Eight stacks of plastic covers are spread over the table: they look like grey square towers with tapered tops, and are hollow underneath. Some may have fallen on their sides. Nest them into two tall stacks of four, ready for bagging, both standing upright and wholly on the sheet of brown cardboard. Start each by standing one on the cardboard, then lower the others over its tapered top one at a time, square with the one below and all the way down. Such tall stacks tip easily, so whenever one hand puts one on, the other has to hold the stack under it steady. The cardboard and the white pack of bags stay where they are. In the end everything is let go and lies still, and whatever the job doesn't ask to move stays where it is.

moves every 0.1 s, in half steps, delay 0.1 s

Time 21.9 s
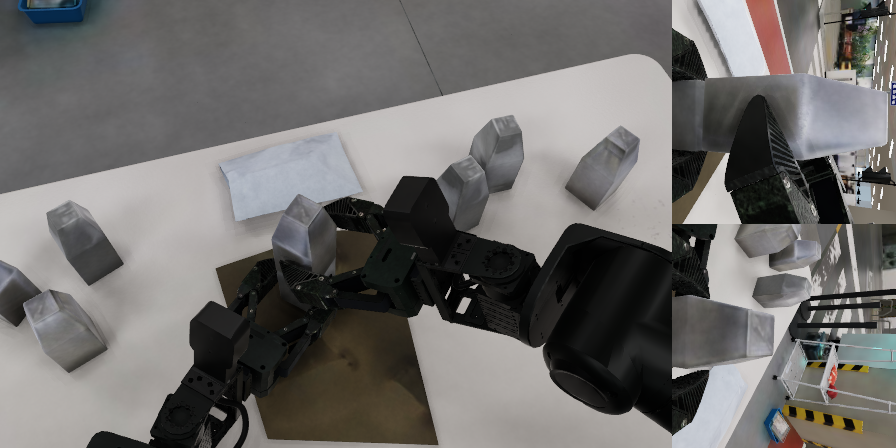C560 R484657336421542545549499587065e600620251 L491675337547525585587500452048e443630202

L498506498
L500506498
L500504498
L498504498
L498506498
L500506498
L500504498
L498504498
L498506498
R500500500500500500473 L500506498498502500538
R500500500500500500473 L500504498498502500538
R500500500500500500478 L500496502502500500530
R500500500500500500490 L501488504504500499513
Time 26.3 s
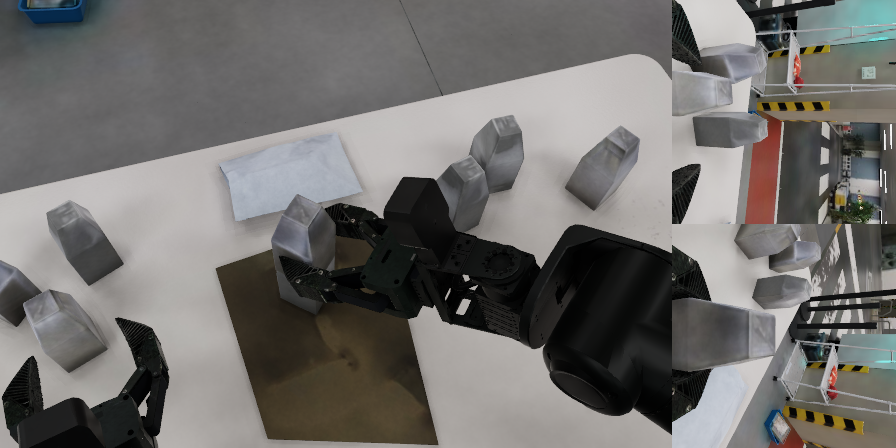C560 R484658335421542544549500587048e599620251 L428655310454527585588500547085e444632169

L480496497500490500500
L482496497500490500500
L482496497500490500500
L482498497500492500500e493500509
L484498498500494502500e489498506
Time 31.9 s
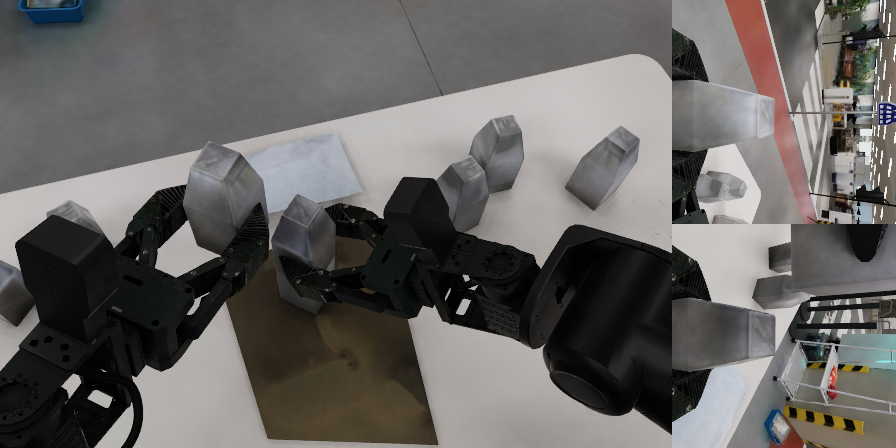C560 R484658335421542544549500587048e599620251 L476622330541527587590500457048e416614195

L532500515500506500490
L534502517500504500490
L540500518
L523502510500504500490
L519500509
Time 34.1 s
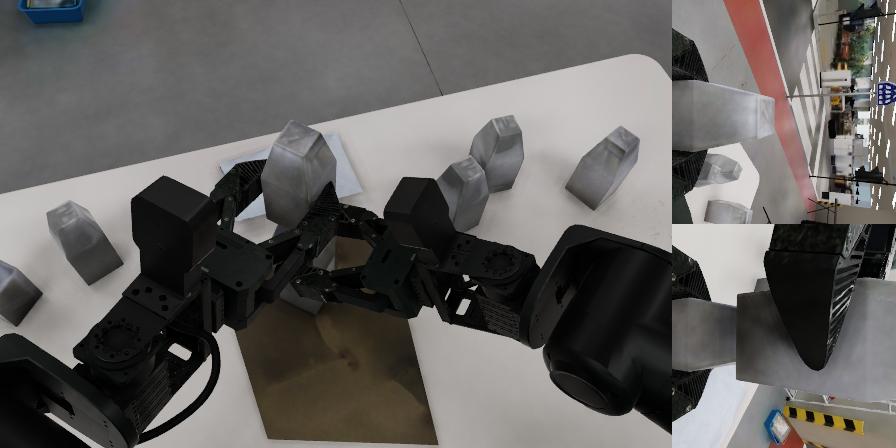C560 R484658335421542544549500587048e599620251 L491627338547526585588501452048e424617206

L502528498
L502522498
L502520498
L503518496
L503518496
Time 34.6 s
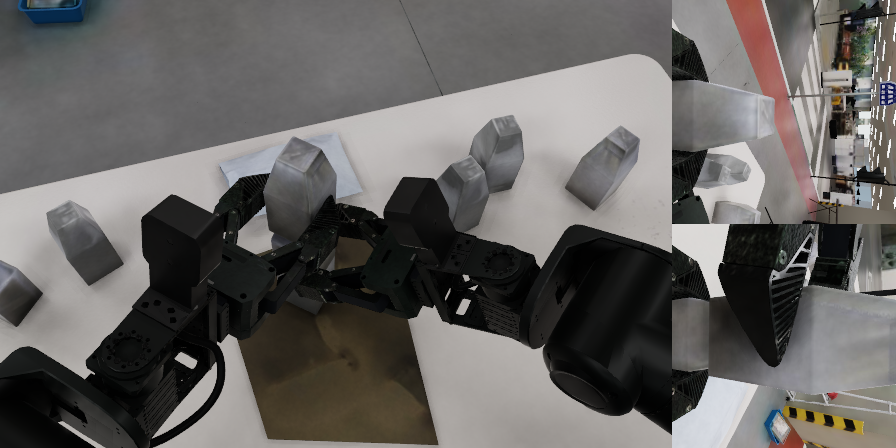C560 R484658335421542544549500587048e599620251 L491632338547526585588500452048e425619205

L500514498
L500512498
L500514498498500500518
L500514498498500500518
L500508498500502500515
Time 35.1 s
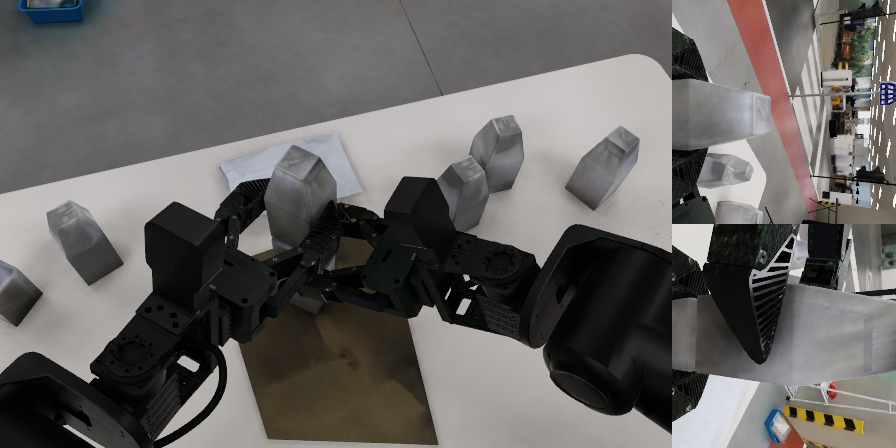C560 R484658336421542545549500587048e600620251 L491634338547526585587500452055e425619205

L502504498500502500507
L500506498
L498504498
hold
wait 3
R500500500500500500537 L488500476500500500519
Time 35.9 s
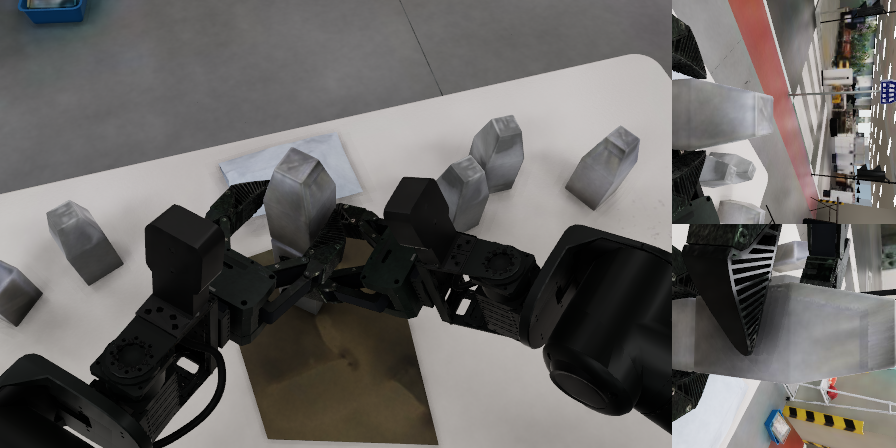C560 R484658335421542544549500587048e599620251 L491635338547526584587500451066e425619204

R500500500500500500537 L475500452500500500519
R500500500500500500532 L460502447500494500515
R500500500500500500516 L455502451500492500506
R500500500500500500505 L446508467500482500500
L437514486500474500500
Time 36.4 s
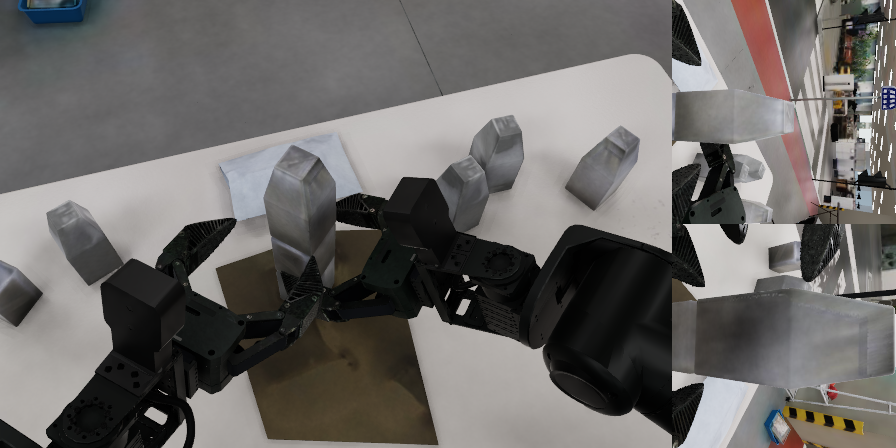C560 R484658335421542544549500587085e600620251 L482636327543526586589500455085e419618194

R500474502505500509500 L439518501498470500500
R500446502509500518500 L436518510498466500500
R504436503511502520500 L441516513500466498500
R504438503511502520500 L439518513500466500500
R502436502511502520500 L437520513500466500500
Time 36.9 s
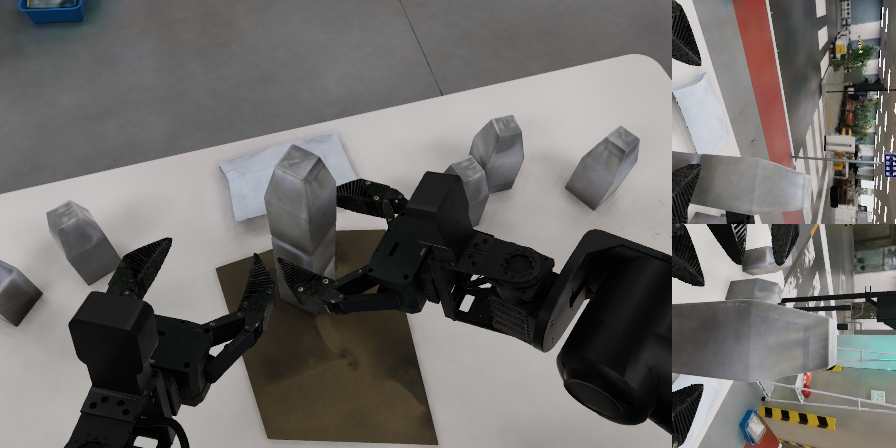C560 R483647335417529547549500587086e602621248 L466641328516527595599500483085e422621188

R504438503511500520500 L437520515500464500500
R504464501506500513500 L437522515500464498500
R504494503 L437520515500466498500
L433520514500466500500
L435518514500464500500
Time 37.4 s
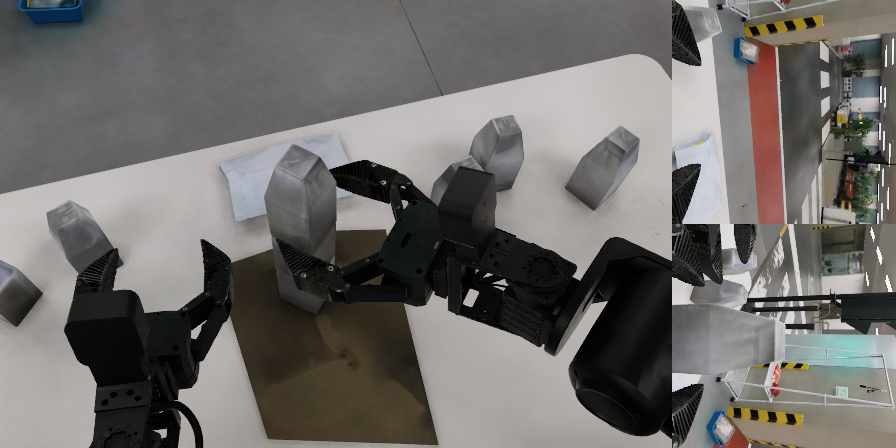C560 R483637335414517548549500587086e603622246 L449646332485527595599500515085e431626189

L437518515500464500500e551522522
L437514517502466498500
L460508510502480498500
L464506511500482500500
L458508512502476500500
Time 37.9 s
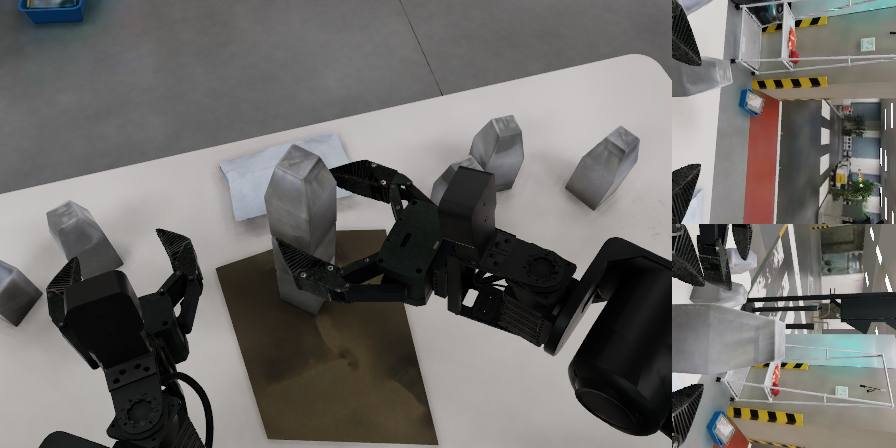C560 R483637336414517548549500587086e603622246 L436651334461527588592500540085e440630193

L462506512502478500500
L477504507500488500500
L479498507502490500500e495494517
L475500506502488500500e493494519
L481504507502490500500
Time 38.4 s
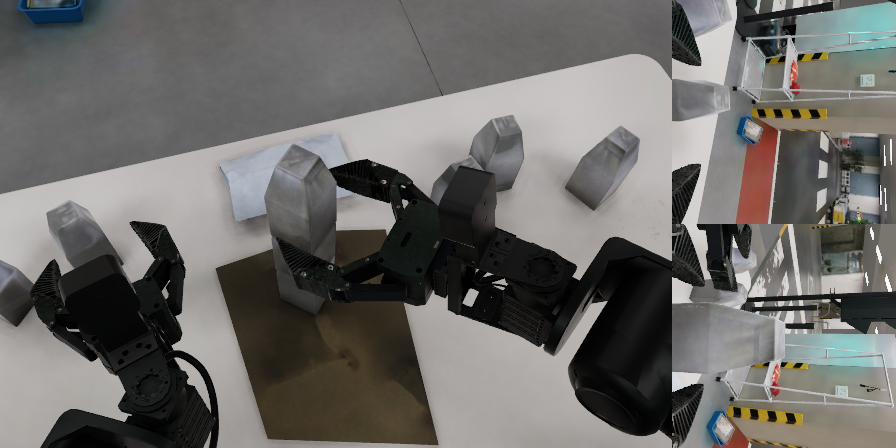C560 R483637336414517548549500587086e603622246 L428652335449527582585500553085e444631198

L485502508502492500500
L487502506500492500500
L483500505500492500500
L483498505502492500500e491492519
L483498503502492500500e487490518
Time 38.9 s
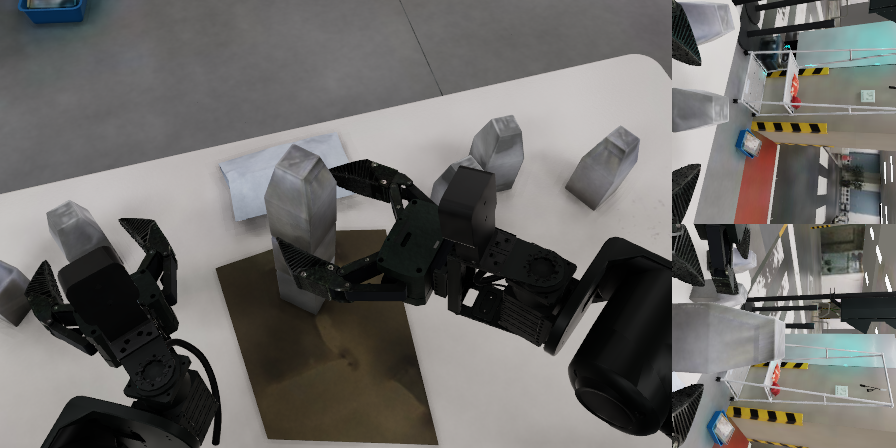C560 R483637336414517548549500587086e603622246 L425654336443527578580500559085e445630201

L493496505
L499496504
hold
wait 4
L492522511
R502500500 L484544522
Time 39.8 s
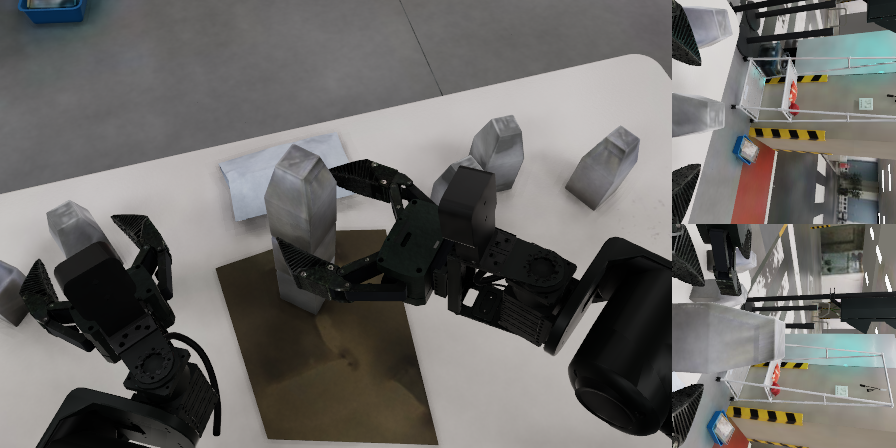C560 R483637336414517548549500587086e603622246 L423654337441526576579499561085e444629204

L480558525
L480556527498498502500
L482550526
L486542522e502484537
L487534516e497484532
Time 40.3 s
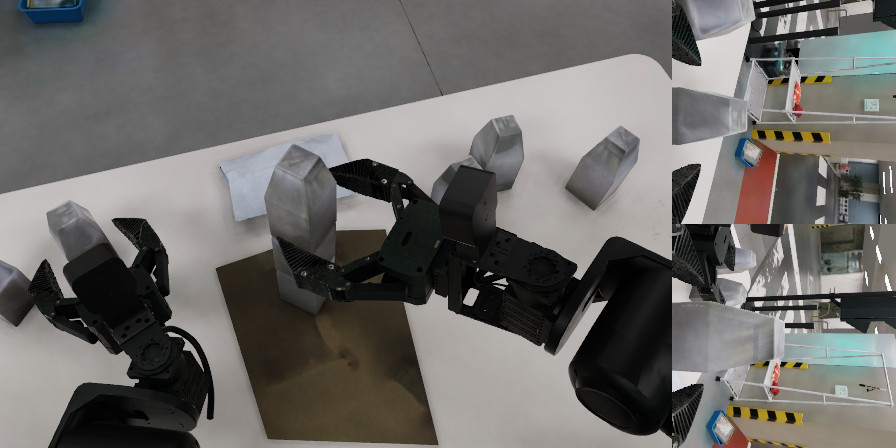C560 R483637336414517548549500587086e603622246 L418667343440526576578500562085e448628211

L490516511
L497514510
R500500500 L498516510
R502500500 L497518508
L495514507e497488518
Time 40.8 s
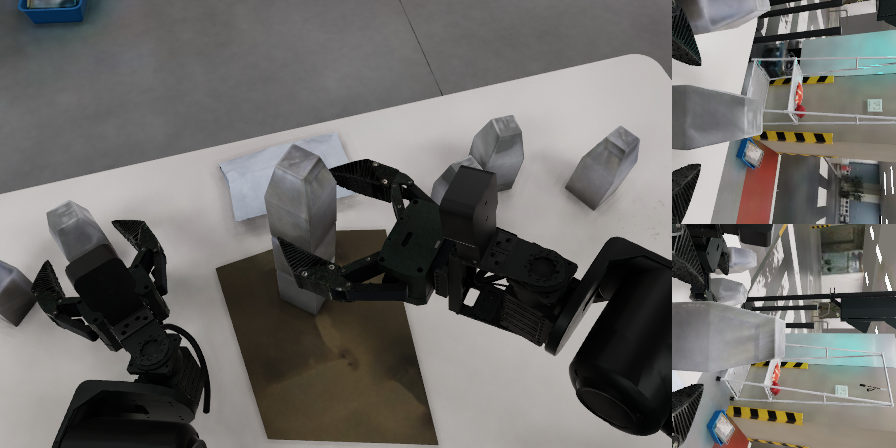C560 R483637336414517548549500587086e603622246 L416672346440526576578500562085e449625216

L497512508e495488519
L497508510
L497512508
L499508504
R500500500500500500460 L500502502500500500460
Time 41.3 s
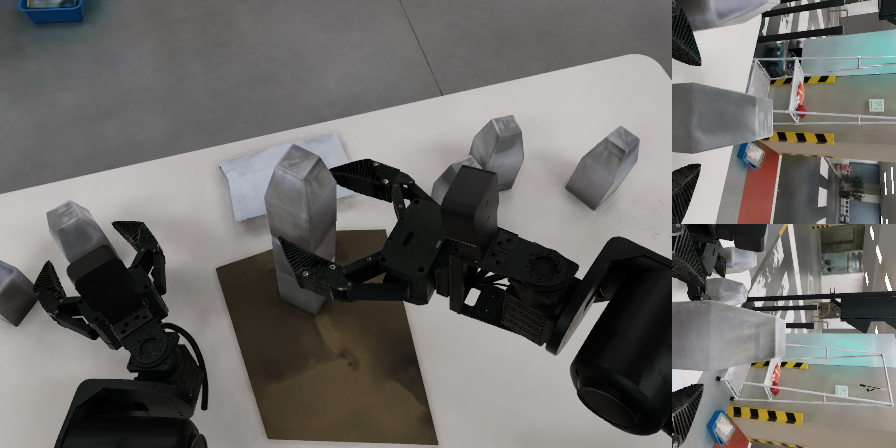C560 R484637336414517548549500587086e603622246 L415676347440526576578500562085e449623220

R498500502500500500460 L501500504502500500460
R498500502500500500460 L501500504500500500460
R498498500500500500473 L502500502500500498477e489494504
R498498500502500500488 L500498500500500498490e488496502
R500498500500500500491 L502498502500502502490
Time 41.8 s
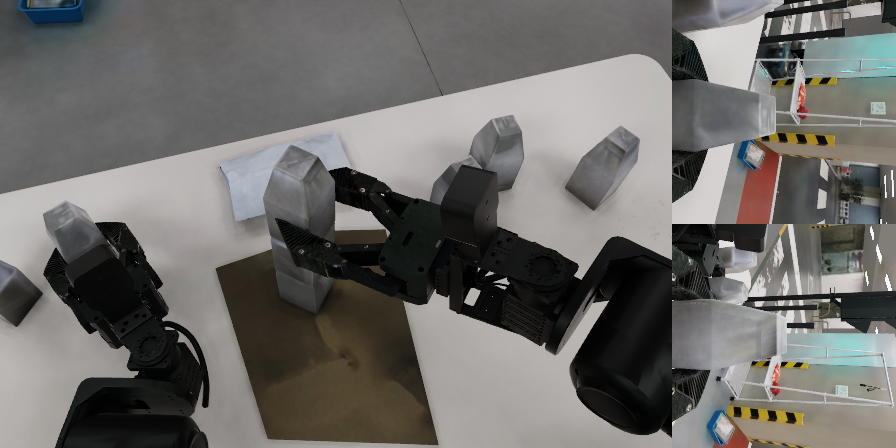C560 R484637336414517548549500587048e603622246 L414676348440526575578499563048e449623221

R500498500500500500491 L504498503500502502490
R500500500500500500491
hold
hold
hold
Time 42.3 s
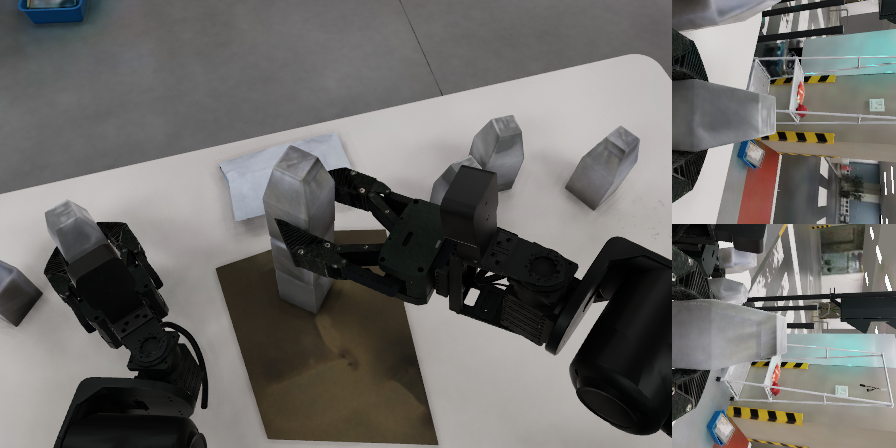C560 R483637336414517548549500587048e603622246 L415676348440526576579500562048e448623221

hold
hold
L510454500500506500490
L518412499500514498490
L543398497502528498490
L566410492500538500490
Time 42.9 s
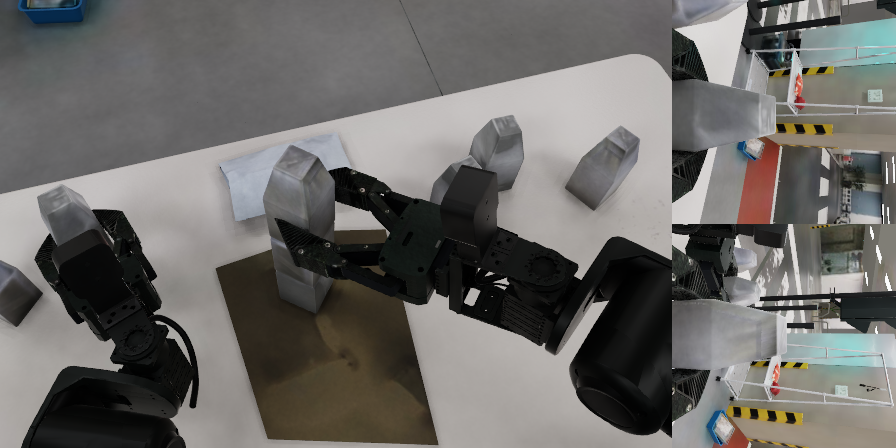C560 R483637336414517548549500587048e603622246 L417665348446527580583500556048e439622215

L576418490500540500490
L576418490500540500490
L575418489500540500490
L573416489500538502490
L572412493502538502490
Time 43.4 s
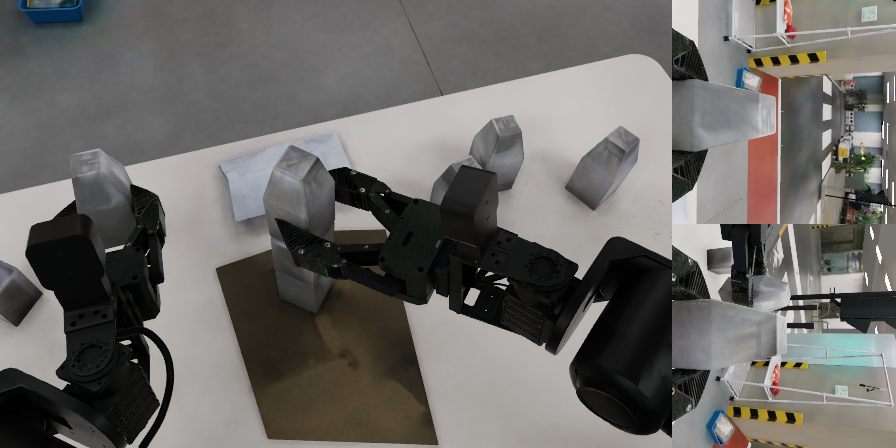C560 R483637336414517548549500587048e603622246 L436645345477528593597500524048e422616205

L572410493502538500490
L568412492502536500490
L568408494504538501490
L566408494504538501490
L564408494502536500490e481470515
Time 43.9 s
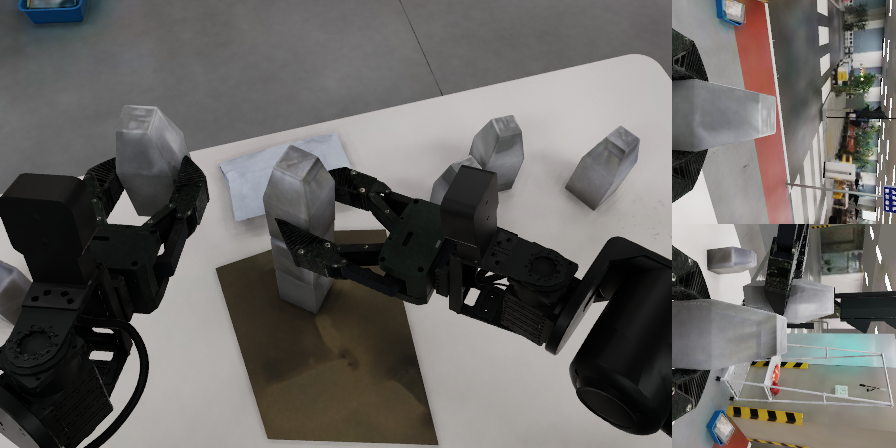C560 R483637336414517548549500587048e603622246 L456624343511528595599499488048e412606204

L568408492504536501490e488472523
L570406495504536501490
L564428494504530501490
L559438495504522501490
L560468493500516500490
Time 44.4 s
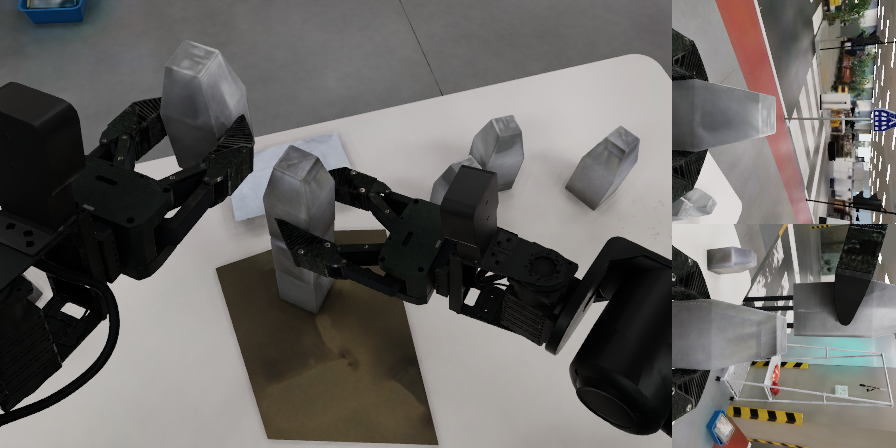C560 R483637336414517548549500587048e603622246 L473605340539527588591500459048e409599209

L556480494502510500490
L546494493500506500490
L527498496
L521498497500504500490
L521500497
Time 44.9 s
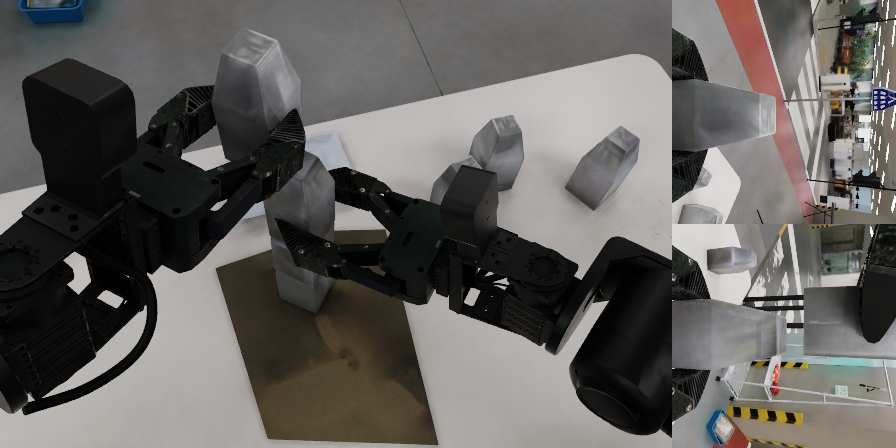C560 R483637336414517548549500587048e603622246 L484602339546527585588500453048e411599214

L523502497
L520500499
L518500499
L517500497
L517500497502502500490
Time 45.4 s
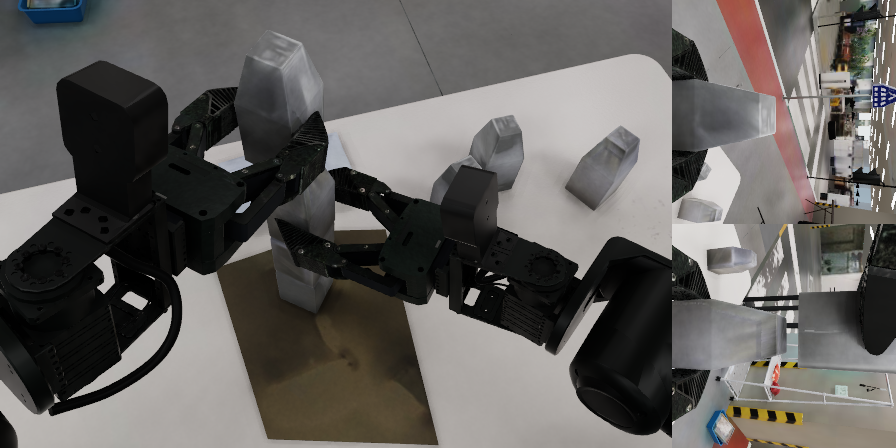C560 R483637336414517548549500587048e603622246 L488602338546527585588500452048e412600215

L516502498
L510502498
L504502499
hold
hold
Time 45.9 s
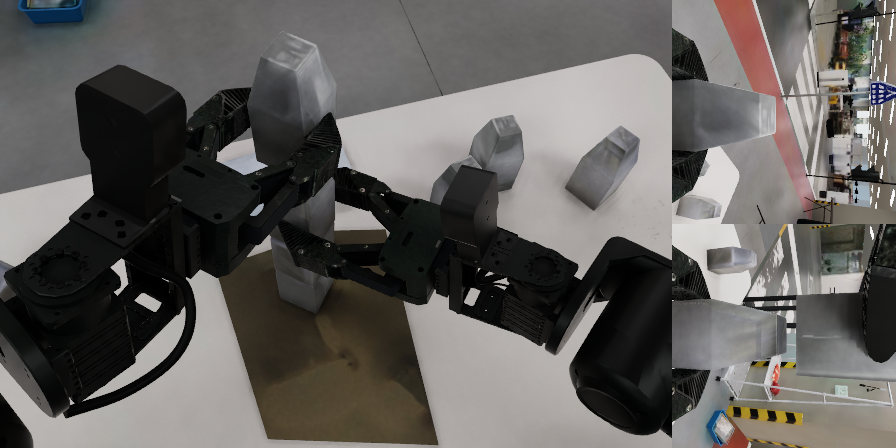C560 R483637336414517548549500587048e603622246 L491602338547526584587501451048e413601216

L500520500
L498538500
L498550500
L498544500
L500536500
L500530500
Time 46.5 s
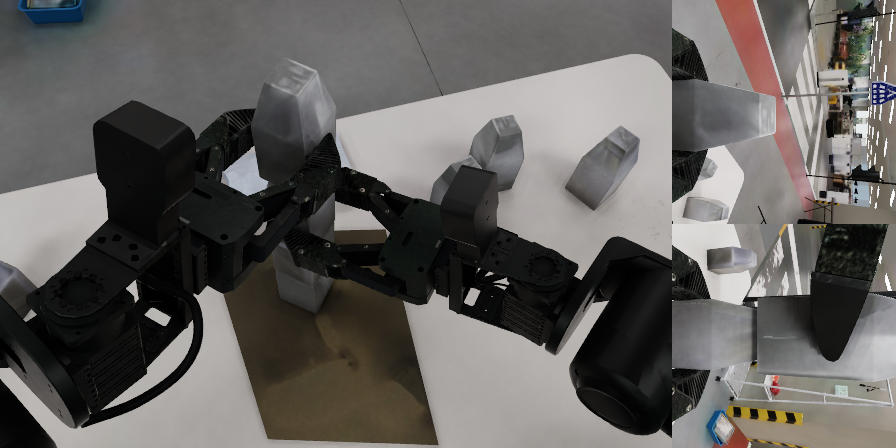C560 R483637336414517548549500587048e603622246 L491609338547525585587501451048e414603214

L498524500
L500520498
L500520500
L498520500
L498516500
